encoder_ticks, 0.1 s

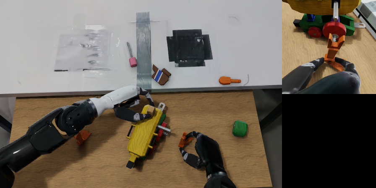R joints 1 5 -4 -13 -57 10 31, 390 -137 -29, 28 65 -71, 95 -29 11, 24, tips 0 103 169, 1 146 186, -13 98 116, -31 103 119, -51 105 116. L joints -46 33 -52 6 -16 8 -10, 446 -33 96, -31 -91 -26, 92 -35 15, 20, tips 37 94 173, 37 133 183, 37 94 119, 53 96 115, 70 102 112. Camera 126 -17 905, 42 2 -91, 4 -100 0
2064,2100,2002,1895,1404,2164,2406,24,0,103,169,1,146,186,-13,98,116,-31,103,119,-51,105,116,1525,2427,1455,2116,1864,2144,1939,20,37,94,173,37,133,183,37,94,119,53,96,115,70,102,112

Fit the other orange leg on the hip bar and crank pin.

2026,2079,1987,1934,1426,2134,2429,0,0,103,169,1,146,186,-13,98,116,-31,103,119,-51,105,116,1547,2436,1467,2065,1861,2204,1974,0,37,94,173,37,133,183,37,94,119,53,96,115,70,102,111
